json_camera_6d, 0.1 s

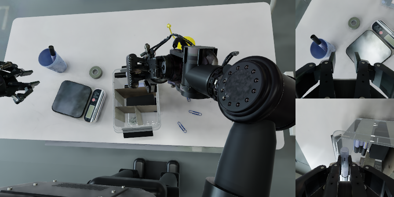R -12 -87 750, -28 -6 96, 7 99 8, 15. L -382 -67 725, 39 -23 89, 54 84 -1, 38. Camera 851, -16 -25 -95
{"right": {"position": [-0.012, -0.087, 0.750], "rotation": [0.958, -0.091, 0.272, 0.071, 0.994, 0.085], "gripper": 0.015}, "left": {"position": [-0.382, -0.067, 0.725], "rotation": [0.748, -0.485, -0.453, 0.539, 0.842, -0.012], "gripper": 0.038}}

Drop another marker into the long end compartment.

{"right": {"position": [-0.014, -0.083, 0.760], "rotation": [0.957, -0.106, 0.269, 0.087, 0.993, 0.082], "gripper": 0.000}, "left": {"position": [-0.382, -0.067, 0.725], "rotation": [0.748, -0.485, -0.453, 0.539, 0.842, -0.011], "gripper": 0.039}}
